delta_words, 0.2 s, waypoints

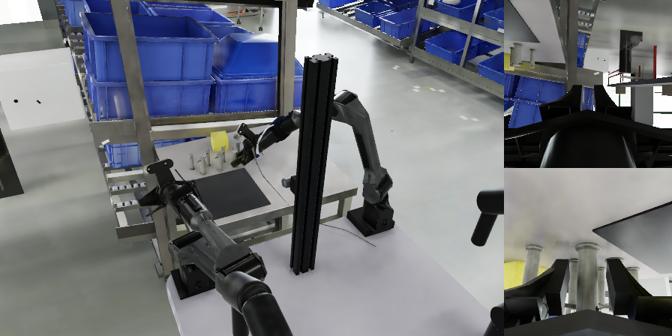R -57 841 1291, -69 69 19, -26 1 -97, 36. L -262 736 968, -43 47 77, -87 4 -50, 15. Camera 870, 0 56 83, 100 0 0

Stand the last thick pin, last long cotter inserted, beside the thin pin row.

R right 18 up 12 near 2 tipnear 1 cw 1 open 1 L left 11 up 1 near 3 tipaway 2 ccw 3 tipleft 2 open 1
